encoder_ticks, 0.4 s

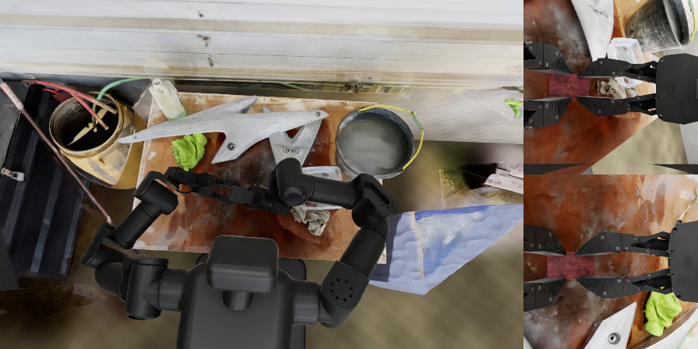R joints -68 -35 68 -127 -105 82 -39, 324 11 122, 22 35 -91, 97 -17 17, 33. L joints -9 47 -19 -129 4 29 -71, 332 58 124, 1 -76 -65, -98 13 -17, 34. Camera 61 -46 1273, 29 1 -96, 7 -100 1
1279,1652,2823,599,849,2982,1603,33,1941,2583,1831,581,2097,2380,1238,34

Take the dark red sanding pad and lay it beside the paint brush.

1260,1643,2847,591,858,2957,1614,65,1943,2584,1831,578,2098,2379,1238,28
